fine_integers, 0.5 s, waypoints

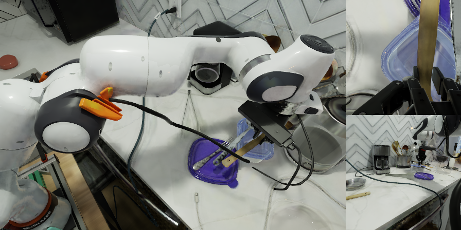R 683 -302 93, 1 -1 -100, 5 100 -1, 23. Camera 237 -420 654, 38 51 -77, 80 -60 0
68290,-30212,9298,797,31303,-136,2285

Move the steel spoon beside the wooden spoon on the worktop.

68133,-30509,12761,518,31473,-1,37
